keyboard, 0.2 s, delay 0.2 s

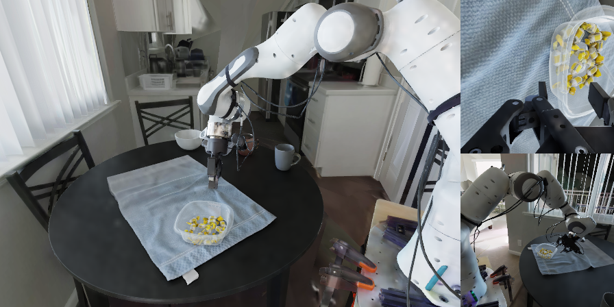R -57 464 729, -10 84 -54, -15 -54 -83, 48. Camera 567, 0 42 91, 100 0 0

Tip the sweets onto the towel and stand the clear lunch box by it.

> a2 f20 s12
